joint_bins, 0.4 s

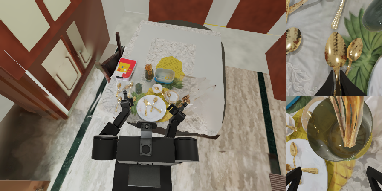R joints -2 -10 -11 -119 0 -24 81, 373 -239 119, 60 -3 -80, -52 -78 -36, 99. L joints 17 -14 -32 95 20 45 -67, 466 152 56, 55 -2 -84, 18 -97 14, 9. Camera -132 13 1248, 49 1 -87, 4 -100 1

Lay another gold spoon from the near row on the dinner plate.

128 128 128 128 128 128 128 253 128 128 128 128 128 128 128 0
